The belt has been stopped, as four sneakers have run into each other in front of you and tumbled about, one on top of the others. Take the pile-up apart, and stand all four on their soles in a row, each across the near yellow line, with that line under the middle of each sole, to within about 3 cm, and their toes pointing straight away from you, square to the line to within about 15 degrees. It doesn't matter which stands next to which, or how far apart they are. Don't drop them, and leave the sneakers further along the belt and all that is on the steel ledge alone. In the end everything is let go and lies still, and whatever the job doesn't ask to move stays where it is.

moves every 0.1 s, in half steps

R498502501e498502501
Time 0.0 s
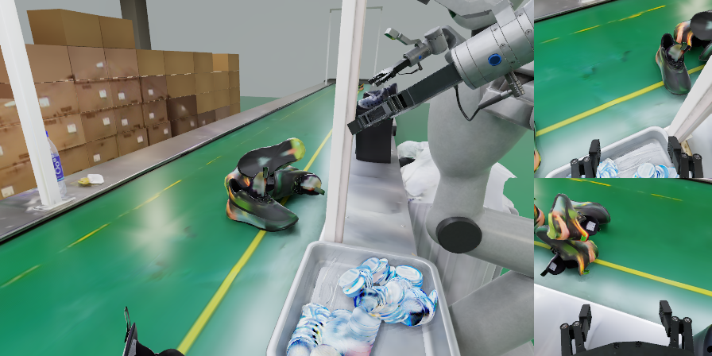C520 R604520578417556498496498600071e709532542 L537524374437557553564499576071e644528337

R494506500e497504503
R485514500500498500500e492510508
R475520500500496500500e485516514
R466524499501494502500e480520518
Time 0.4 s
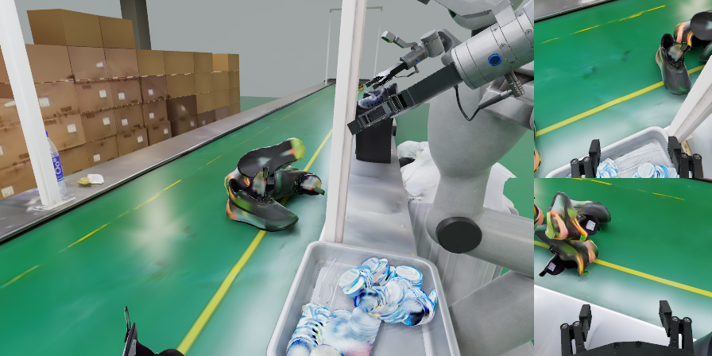C520 R601523578418557497495498600071e708533544 L537524374437557553564499576071e644528337

R459528494501492502500e476524519
R452534492501490502500e471524522
R443536488502490501500e467526525
R438536484504488501500e462526529
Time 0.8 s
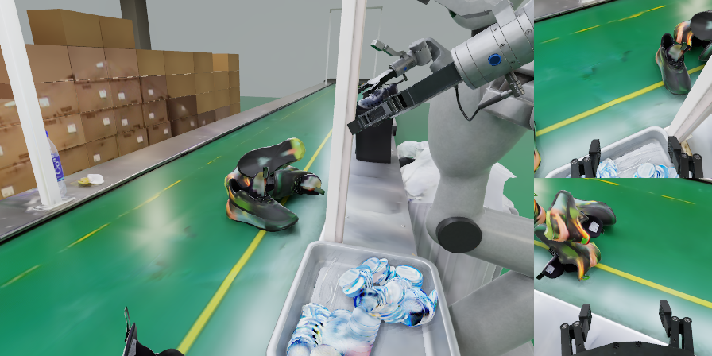C520 R592530578417556493490497599071e702538548 L537524374437557553564499576071e644528337

R431536475506486500500e457524532
R426536470508484500500e453524533
R422532465510482499500e451520534
R421530459513482501500e449516534
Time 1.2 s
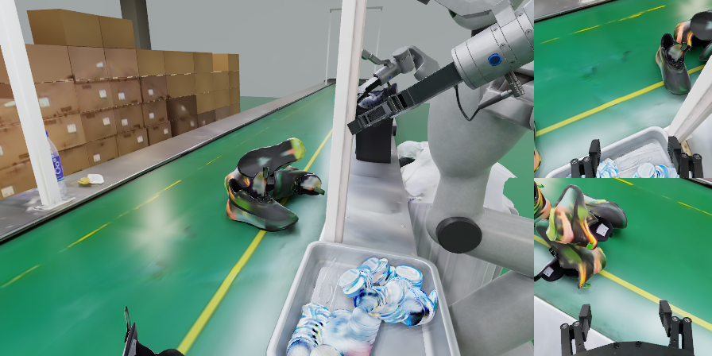C520 R575539572419557487478490597071e692543555 L537524374437557553564499576071e644528337

R420528457515482502500e449512533
R423526452519482501500e447508533
R424522450520482499500e445502535
R428518447523480500500e445496535
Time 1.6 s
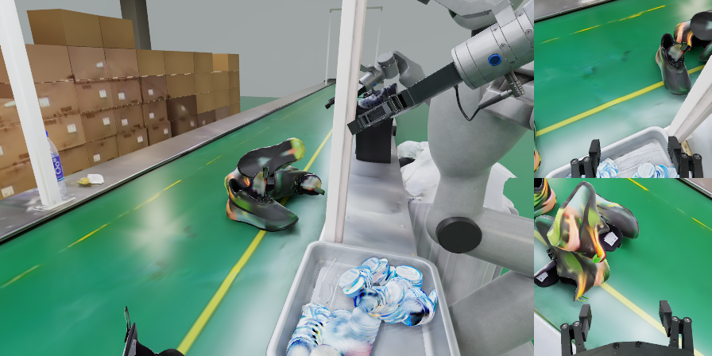C520 R560545563421560486466478591071e681544562 L537524374437557553564499576071e644528337

R433516452525482501500e449490533
R437516453527482501500e450486530
R444516455529482500500e452482530
R450512460530484502500e457478526
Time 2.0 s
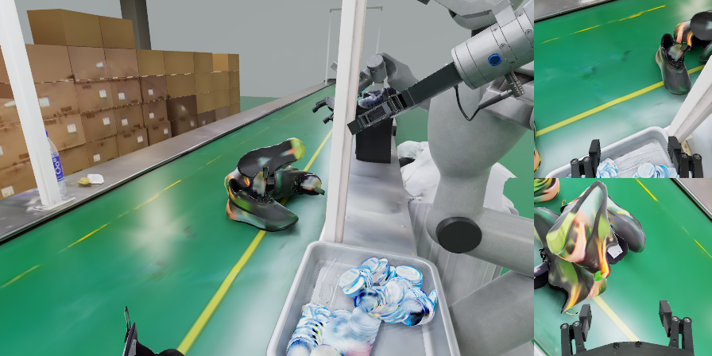C520 R548550554422562488456460581071e672541568 L537524374437557553564499576071e644528337

R455512464530486502500e463474524
R461512471530486502500e466472521
R468510475530486502500e470472519
R473510483528488503500e476472517
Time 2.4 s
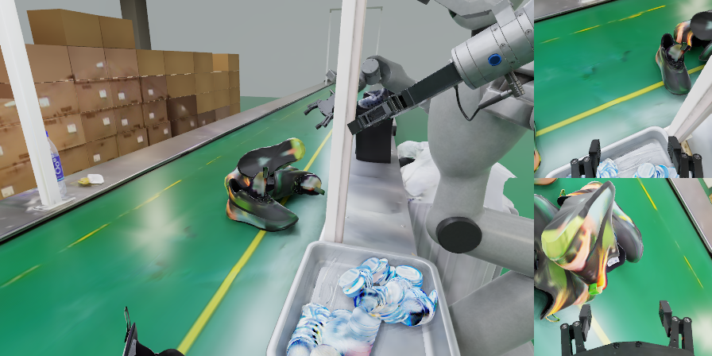C520 R540553549422563494450444566071e665536572 L537524374437557553564499576071e644528337

R478510487528490503500e479470516
R481510493525492501500e483472513
R486508493523492502500e484474510
R487504499519494503500e490476509
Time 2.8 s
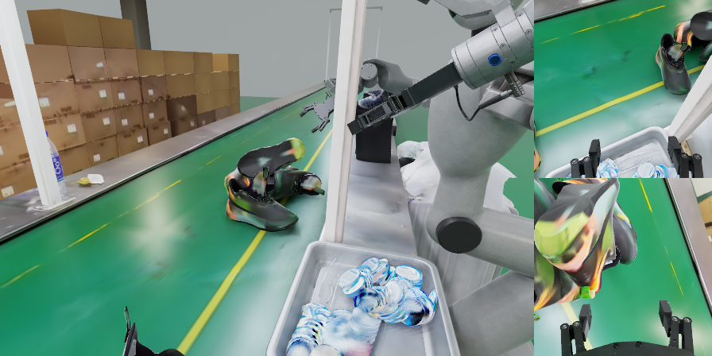C520 R537555548421562501448433553071e662531575 L537524374437557553564499576071e644528337

R492504500517494502500e492478508
R494504502515496502500e493482506
R494502502513496501500e495486505
R496502501508496500500e497490503
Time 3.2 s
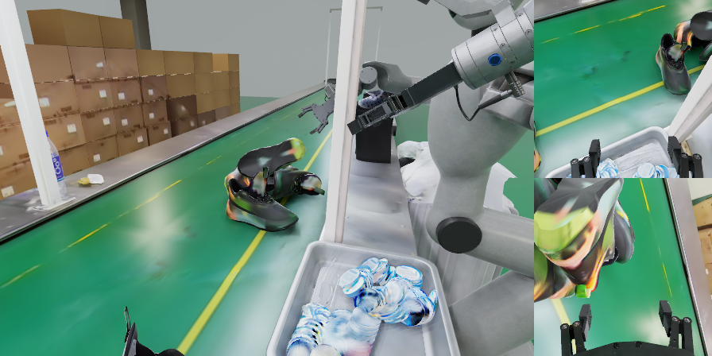C520 R535556548421561504447428544071e661528576 L537524374437557553564499576071e644528337

Re499494502
Re500496500
hold
hold
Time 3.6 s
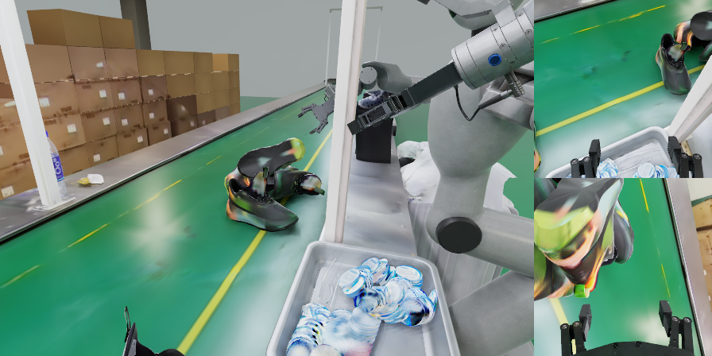C520 R535556548421561504446427543071e661527576 L537524374437557553564499576071e644528337

hold
hold
R494502508501500504479
R488504516502500508479
R481516530500496516485
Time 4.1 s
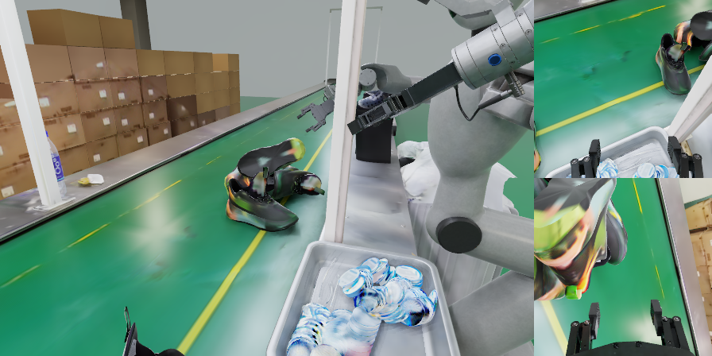C520 R532555550417556504451424542052e662527576 L537524374437557553564499576071e644528337

R471524539500494525500
R471546545503492532500
R467552538503486541500
R475564532503482541500
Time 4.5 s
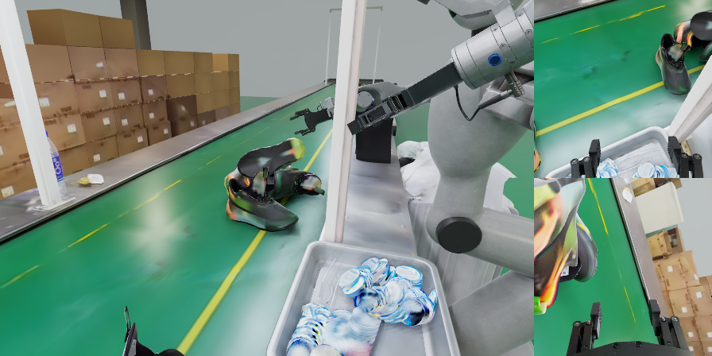C520 R525559557406533498468412537050e667528575 L537524374437557553564499576071e644528337

R477564521503478541500
R480560510502472537500
R481554505501470535500
R482540501502466531500
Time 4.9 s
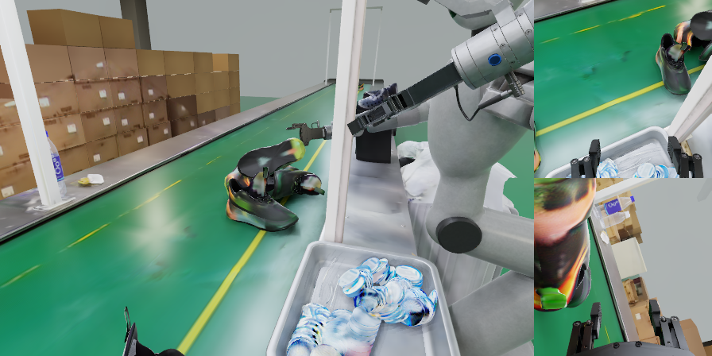C520 R521570558404502473490405529050e661544569 L537524374437557553564499576071e644528337

R484536496500464525500
R488526493499462521500
R492526488498460515500
R495516491496470509500
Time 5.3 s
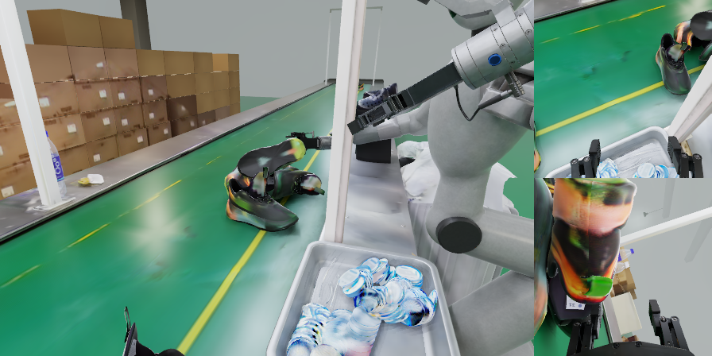C520 R521577555416490447495404527050e645554564 L537524374437557553564499576071e644528337

R497510495495480505500
R500508492497486503500
R500508492498490501500e467492501
R504508493498492501500e476486504
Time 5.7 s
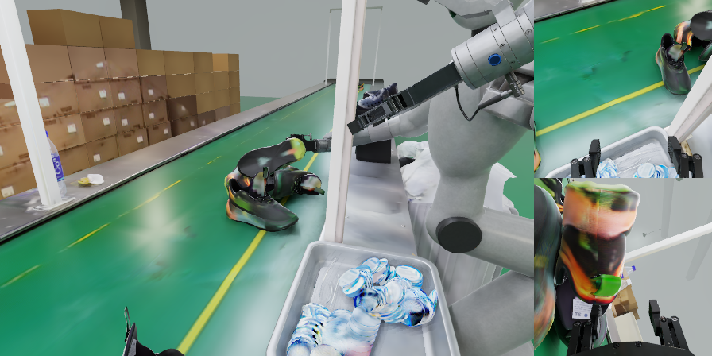C520 R521578553422486439494405529050e637554562 L537524374437557553564499576071e644528337

R505512495500492500500
R503508497
R501506496
hold
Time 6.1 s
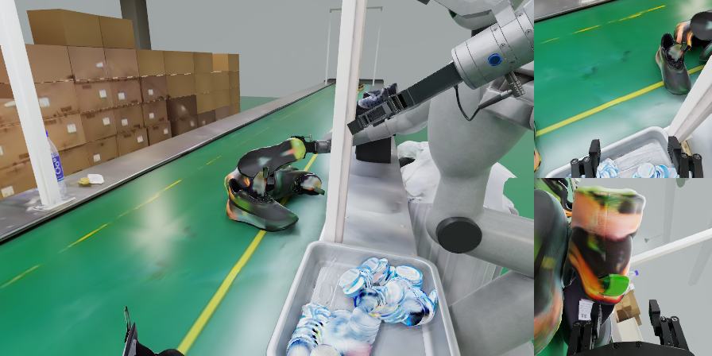C520 R522579553424486437493405529050e634552563 L537524374437557553564499576071e644528337

hold
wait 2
R492502494500498500500
R482502488498496499500
R471498479496492499500
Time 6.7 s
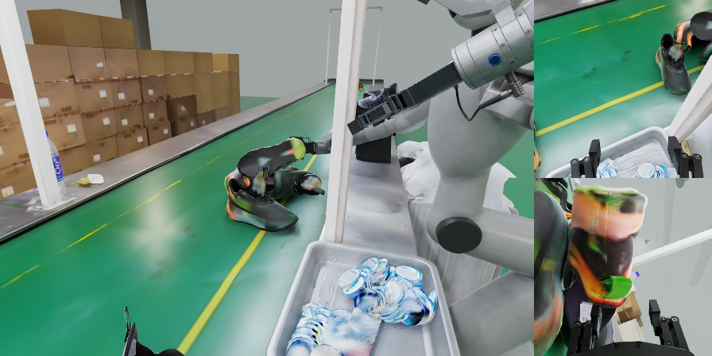C520 R520580551425485436493405531050e630551563 L537524374437557553564499576071e644528337

R467500472496490499500
R469500469499490498500
R471498470501492498500
R476496473
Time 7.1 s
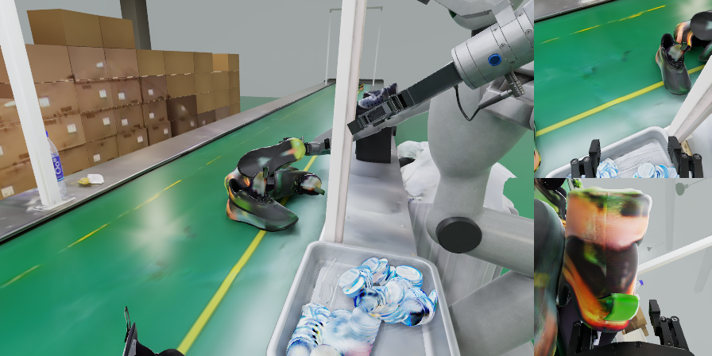C520 R515580547428484433490406532050e620546562 L537524374437557553564499576071e644528337

R479494475
R487494481
R490494484
R494496491
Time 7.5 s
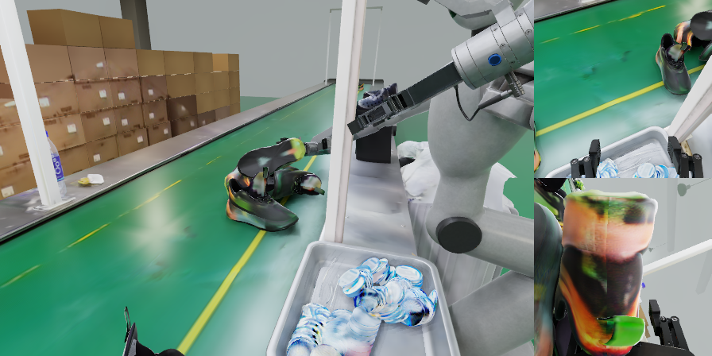C520 R512579543428485432490406532050e619545562 L537524374437557553564499576071e644528337

R497496495
R497496497
R498496499
R498496499
R498496499
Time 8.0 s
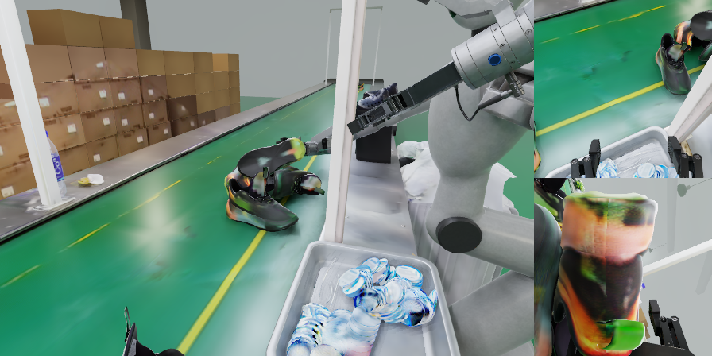C520 R512579543428485432490406532050e619545562 L537524374437557553564499576071e644528337

hold
hold
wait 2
R500500500500500500460
R500500500500500500460
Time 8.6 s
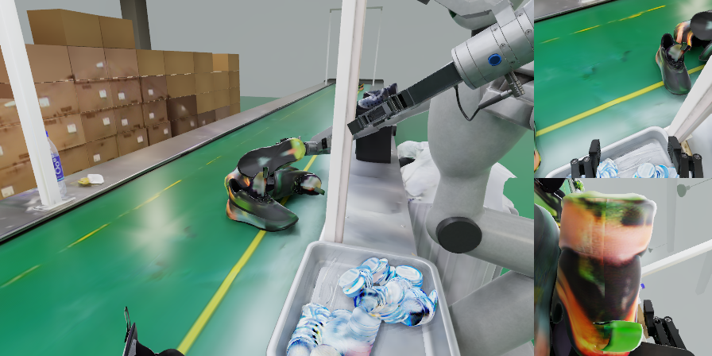C520 R511579543428485432490406532029e619545562 L537524374437557553564499576071e644528337

R500500500500500500462
R500500500500500500480
R503508497502500499491
R503508497502500499492
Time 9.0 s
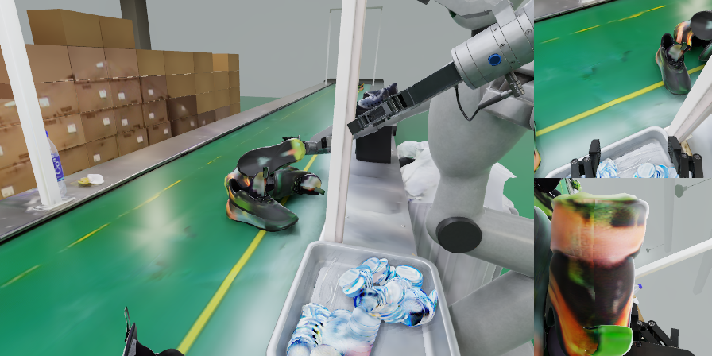C520 R511577543428484432491406532008e619545562 L537524374437557553564499576071e644528337

R504508499501500498492
R504508499499500498492
R502506499
R502506499
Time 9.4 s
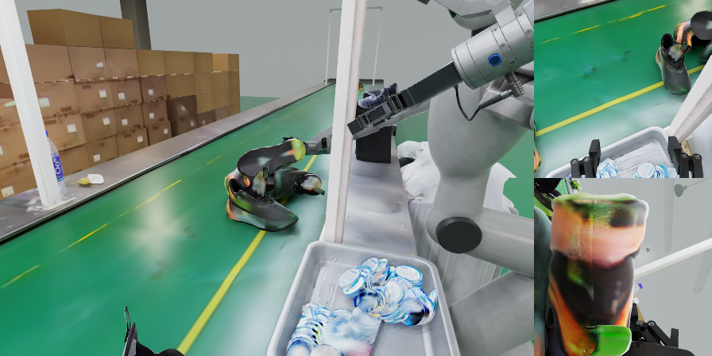C520 R511578543428484433491406533008e619545562 L537524374437557553564499576071e644528337

R502506499
R502506499
R502504499
R500504500
R500504500
R502504499
R502504499
R499504498
R500504500
R500504500
R502504499
R498498499504500499493
R491494498
R481476499508498498493
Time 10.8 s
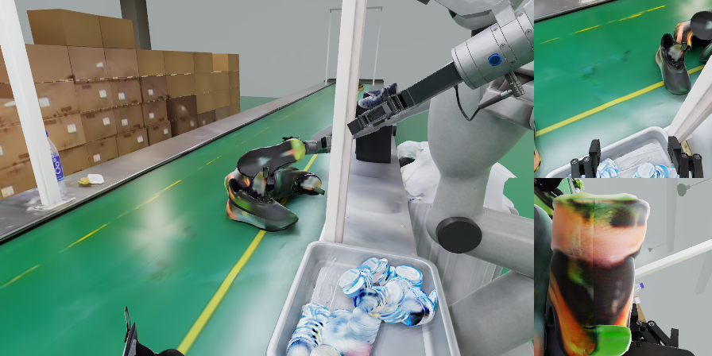C520 R510578543428486432489405530008e619544563 L537524374437557553564499576071e644528337

R470458498512498497493
R466428503520496497493
R463408510526494497493
R469394517537494498493
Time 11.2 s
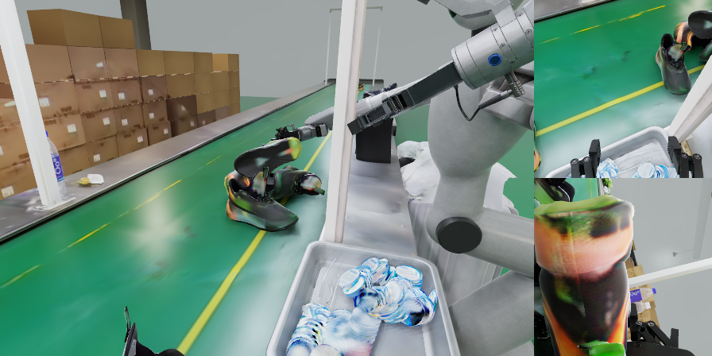C520 R505569542431505427481403511007e619534567 L537524374437557553564499576071e644528337

R476394519543492499493e502402531
R489396520546490500494e505402526
R496404518549490499494
R507416517552490502494
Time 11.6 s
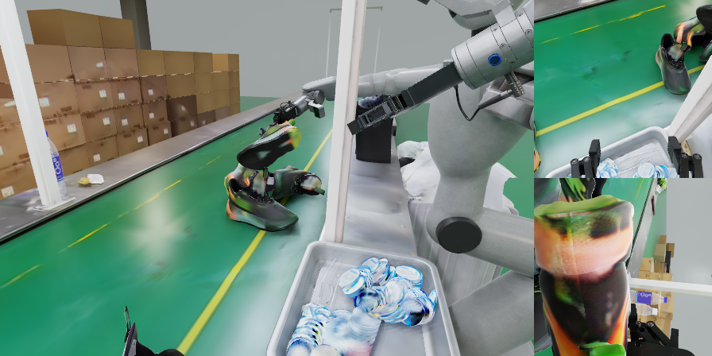C520 R505557546438537430476407473006e621517572 L537524374437557553564499576071e644528337

R513424517553490504494
R523438517553492504494
R527448517552492507494
R533464516552492509494
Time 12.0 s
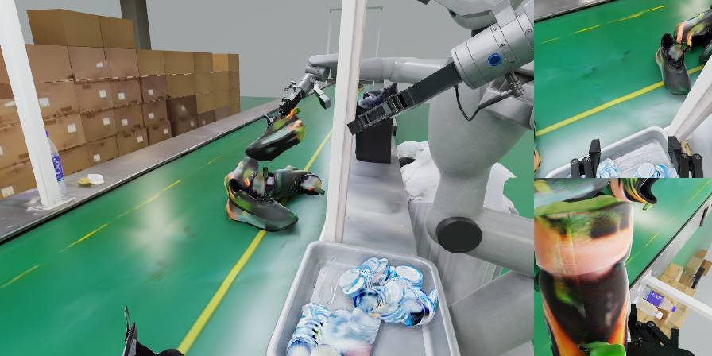C520 R511551552442563448478427435006e628507575 L537524374437557553564499576071e644528337

R538476517553494511494
R543490515551496513494
R548500516549498514494
R552516515547502512494
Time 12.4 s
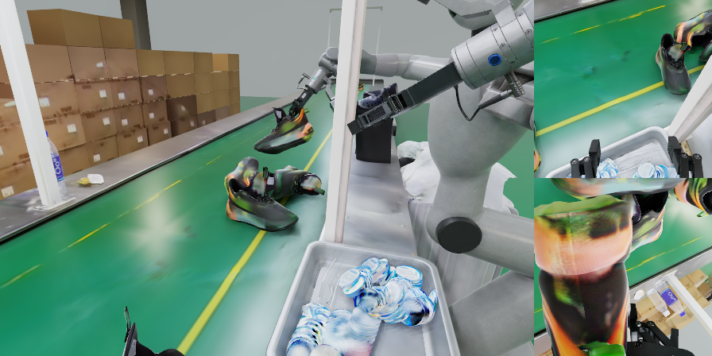C520 R519553557439574473482454413006e639504577 L537524374437557553564499576071e644528337

R552526515545504513494
R555540512543506513494
R558552513539508512494
R559566511534510510494
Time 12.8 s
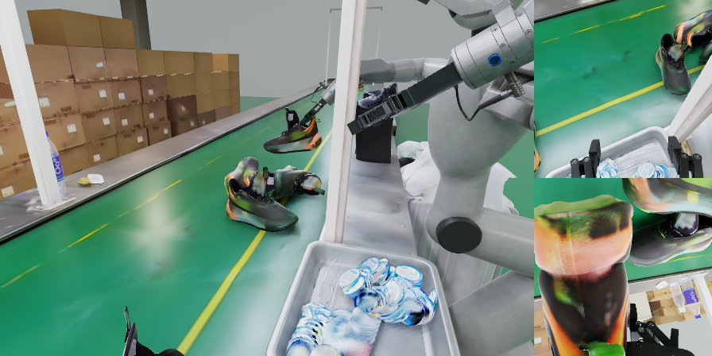C520 R530562563432573503479485403006e653507578 L537524374437557553564499576071e644528337

R558572513532512510494
R552574509525510508494
R548576508518508504494
R535562507511506503494
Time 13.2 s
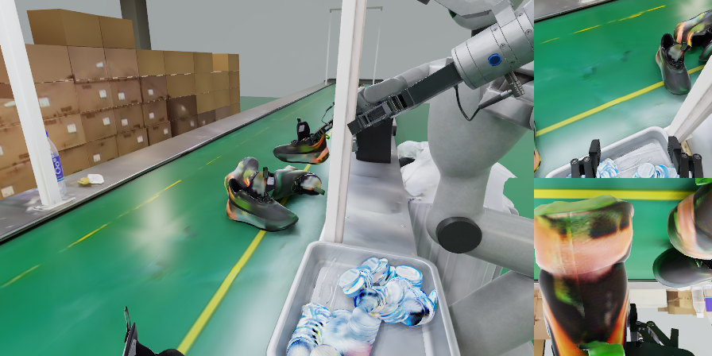C520 R541579568428565525471505404006e660510578 L537524374437557553564499576071e644528337

R529550507507506502494
R518532504
R510520499
hold
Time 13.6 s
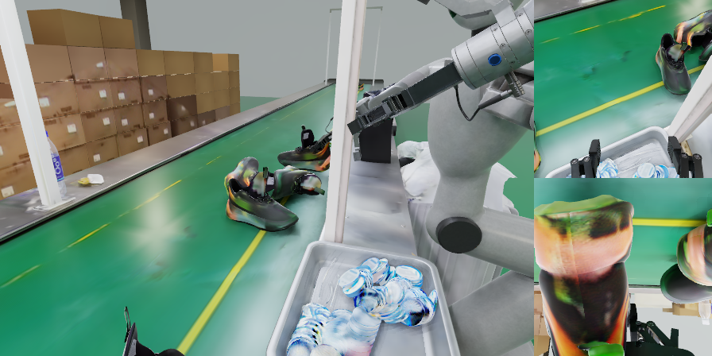C520 R545586569429564529469508405006e660511578 L537524374437557553564499576071e644528337

R498496499
R496492499
R496492499
R496492499
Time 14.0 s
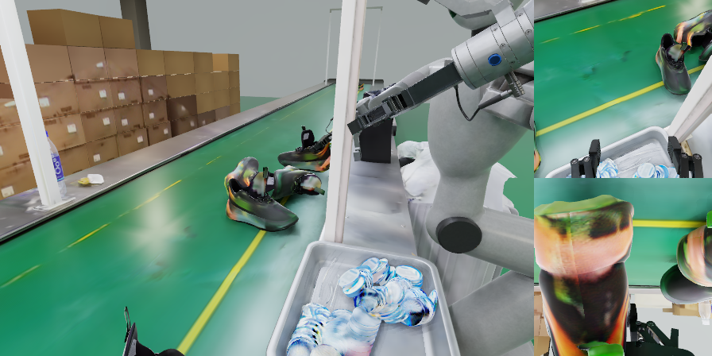C520 R545586569429564528469507405006e661511578 L537524374437557553564499576071e644528337

R496494499
R498496499
hold
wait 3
R500508500501498502494
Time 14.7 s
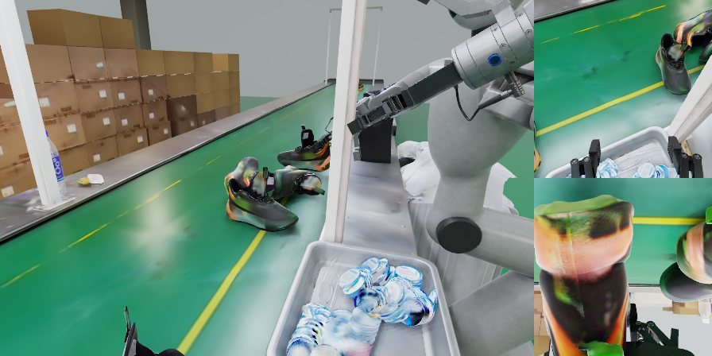C520 R544585569428564528469507405006e661511578 L537524374437557553564499576071e644528337

R500516500499496502494
R505528503496494501494
R507528504497492503494
R507530504
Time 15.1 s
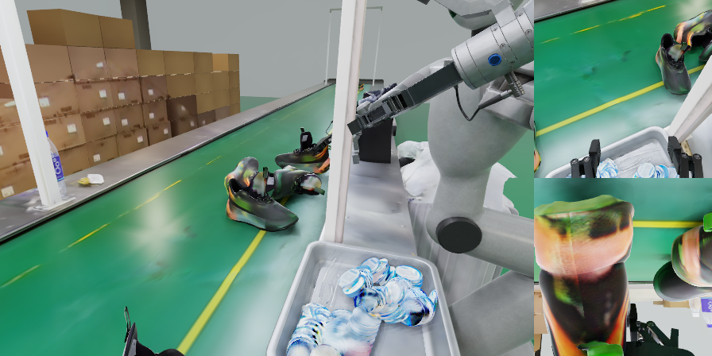C520 R544588569425562523474504404006e662512578 L537524374437557553564499576071e644528337

R507532502498498499494
R504526499
R502522499
R502514499501500498540
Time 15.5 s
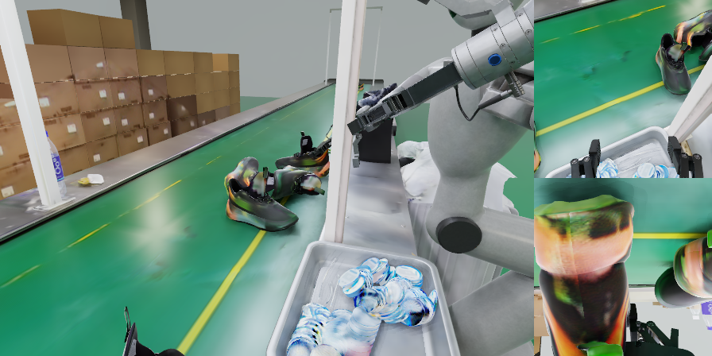C520 R544592569425562522474503403010e661512578 L537524374437557553564499576071e644528337

R503510497501500498540
R503506497500500500532
R503506497499498498513
R505510497
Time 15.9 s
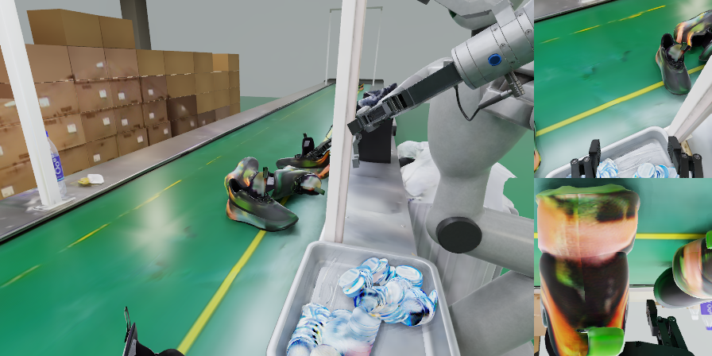C520 R544592569425562522475503403045e661512578 L537524374437557553564499576071e644528337

R504508501
R502506501
R502504499
R501504498
R501504498
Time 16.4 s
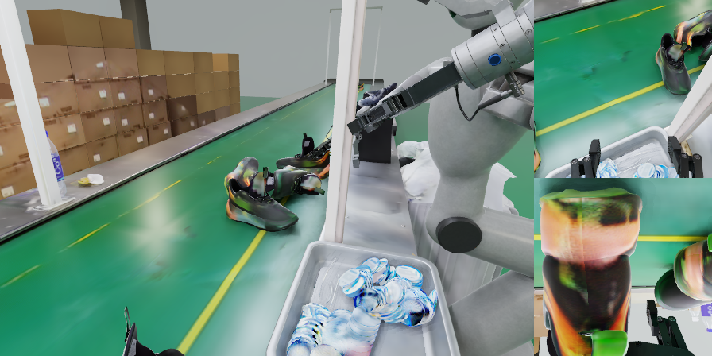C520 R544593569425562522474503403045e661512578 L537524374437557553564499576071e644528337

hold
hold
hold
R503492495499502498508
R504484493498504494508
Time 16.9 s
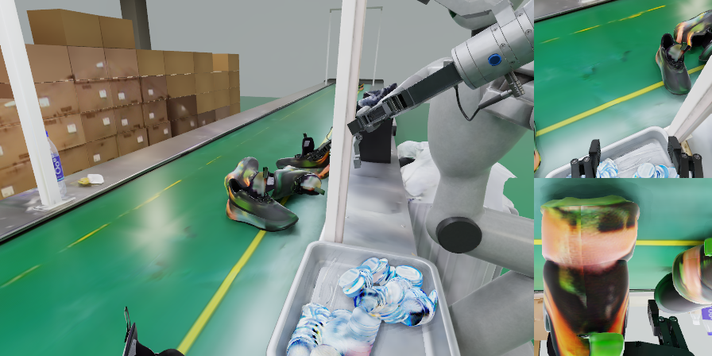C520 R545593568427564522474503404050e660512578 L537524374437557553564499576071e644528337

R504458482497506490506
R506440476496508485500
R505420464493508481500
R506410459492510479500
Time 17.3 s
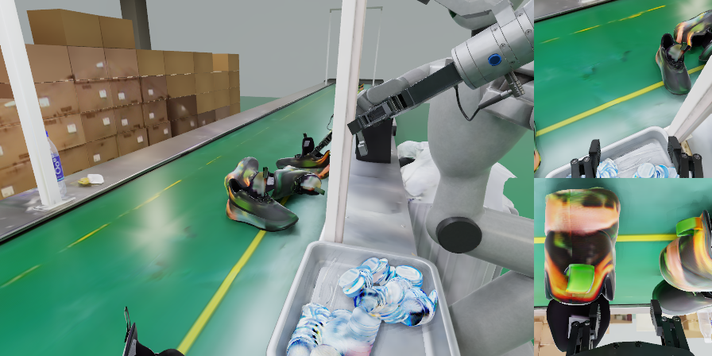C520 R549583562440576523467503406053e659510578 L537524374437557553564499576071e644528337

R502406452491510482500
R501410450491510482500
R503418441489510482500
R501422434486510485500
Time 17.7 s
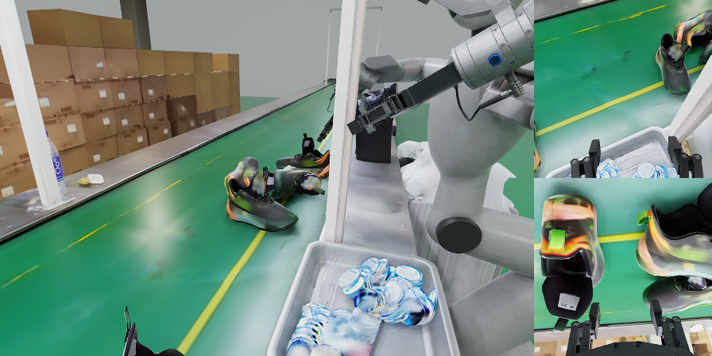C520 R552568550456588519459500409053e650507578 L537524374437557553564499576071e644528337

R500454415482510488500
R498482401479508493500
R498530401482502496500
R494564410488500501500
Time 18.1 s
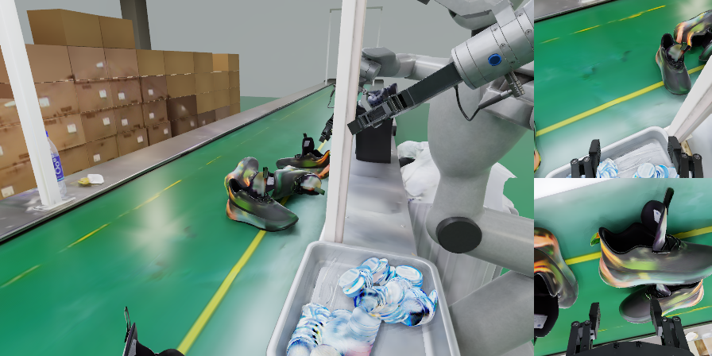C520 R551566533460591510454490412053e639504577 L537524374437557553564499576071e644528337

R499586419493500498500e436500486
R500588430e429498482
R494568448
R495558458
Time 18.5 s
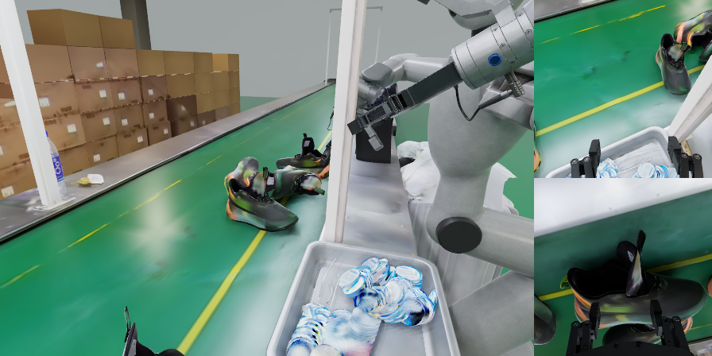C520 R550583519461592508454488412053e626505574 L537524374437557553564499576071e644528337

R497538472
R499524482
R498510492e485484492
R498504499e493482496
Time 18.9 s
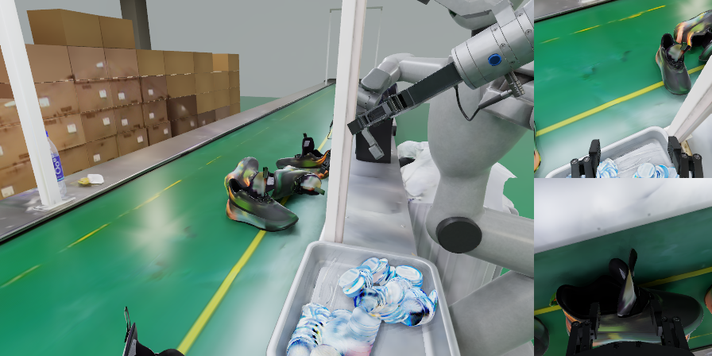C520 R550589514462592507454488412053e621506572 L537524374437557553564499576071e644528337

R495496503
R496496501
hold
hold
hold
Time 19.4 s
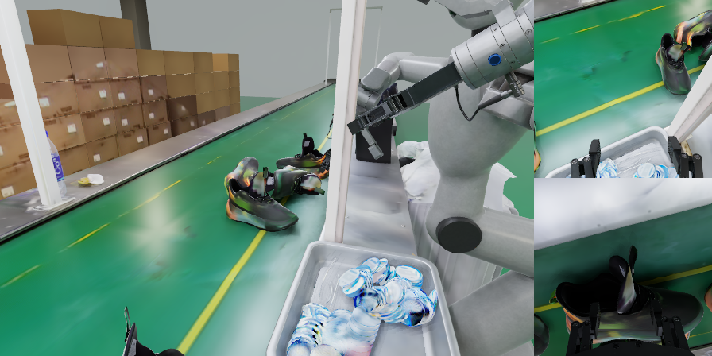C520 R550589515461592508454488412053e620505572 L537524374437557553564499576071e644528337

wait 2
R497508503
R495518503501498502500
R491542506501496504500
R491558511502496506500e493514498
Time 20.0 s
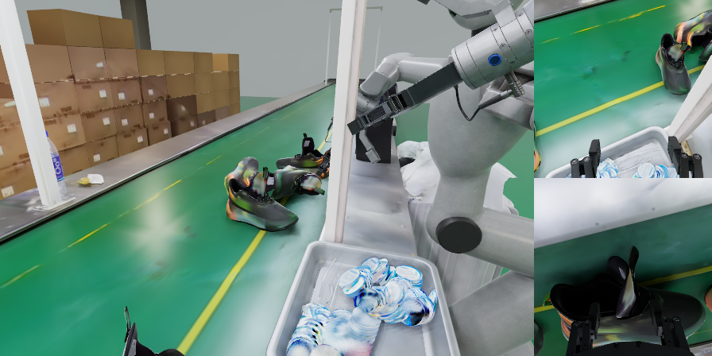C520 R547593516458590507456487411053e620506572 L537524374437557553564499576071e644528337

R491562511e486514495
R488556508501498502500
R487546506
R491538505
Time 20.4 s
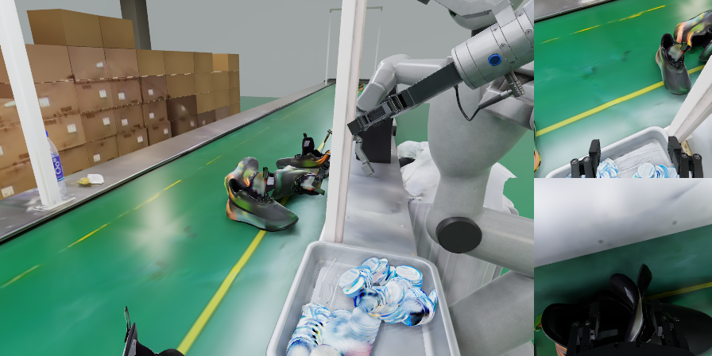C520 R544602517456589507458486410053e617509571 L537524374437557553564499576071e644528337

R492526502
R496518501
R500510500500500500460
R502504499500500500460
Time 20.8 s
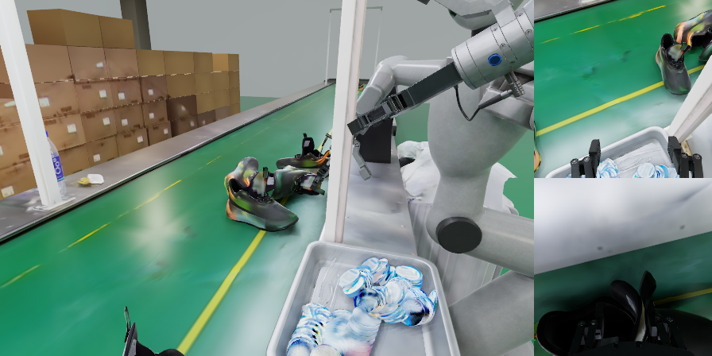C520 R543606518456589507457486411042e616510570 L537524374437557553564499576071e644528337

R502502499499500498460
R502504501501500498475
R502502501502500499477
R502502499500500500477
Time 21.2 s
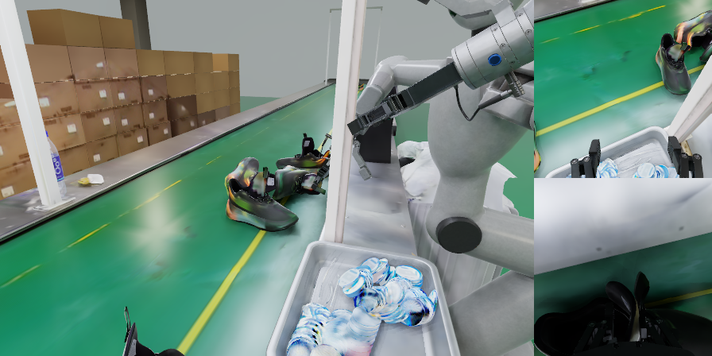C520 R543606517456590507458486410023e616510570 L537524374437557553564499576071e644528337

R502502499500500500477
hold
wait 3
R502494499499500496490
R502488499500500492490
